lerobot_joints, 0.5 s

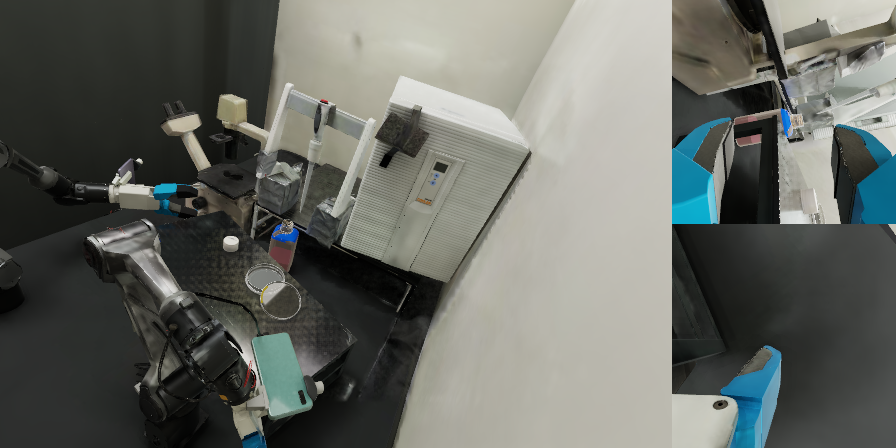R joints -101 49 -30 21 63 70, 37 -446 43, 18 -28 -94, -73 -68 7, 60. L joints 18 94 -37 66 -68 27, 436 98 174, 68 -73 -6, -13 -20 97, 84. Camera -244 -537 790, 81 21 -55, 40 -88 24
{"right_j1.pos": -101.2, "right_j2.pos": 49.0, "right_j3.pos": -30.3, "right_j4.pos": 20.8, "right_j5.pos": 63.2, "right_j6.pos": 69.7, "right_grip.pos": 40, "left_j1.pos": 17.6, "left_j2.pos": 94.0, "left_j3.pos": -37.5, "left_j4.pos": 66.0, "left_j5.pos": -68.3, "left_j6.pos": 26.5, "left_grip.pos": 57}

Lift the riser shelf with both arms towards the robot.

{"right_j1.pos": -100.5, "right_j2.pos": 49.2, "right_j3.pos": -28.8, "right_j4.pos": 19.0, "right_j5.pos": 66.5, "right_j6.pos": 66.1, "right_grip.pos": 41, "left_j1.pos": 16.9, "left_j2.pos": 94.4, "left_j3.pos": -36.2, "left_j4.pos": 66.8, "left_j5.pos": -65.0, "left_j6.pos": 17.4, "left_grip.pos": 57}
